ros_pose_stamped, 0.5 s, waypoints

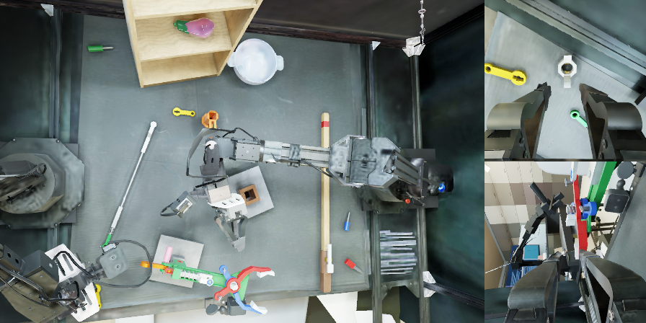R -138 30 163, -97 -22 -12, 10 7 -99, 18. L -196 368 46, 1 0 -100, 89 46 0, 32. Camera -4 200 850, 6 -26 -96, -1 -97 26
right_pose: {position: {x: -0.1379, y: 0.0302, z: 0.1632}, orientation: {x: -0.452, y: -0.595, z: 0.511, w: 0.425}}
right_gripper: {position: 0.0178}
left_pose: {position: {x: -0.1959, y: 0.3680, z: 0.0464}, orientation: {x: 0.522, y: 0.853, z: 0.000, w: 0.004}}
left_gripper: {position: 0.0317}

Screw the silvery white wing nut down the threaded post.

right_pose: {position: {x: -0.1369, y: 0.0302, z: 0.1651}, orientation: {x: -0.451, y: -0.596, z: 0.510, w: 0.426}}
right_gripper: {position: 0.0175}
left_pose: {position: {x: -0.1952, y: 0.3658, z: 0.0203}, orientation: {x: 0.523, y: 0.852, z: 0.000, w: 0.005}}
left_gripper: {position: 0.0327}
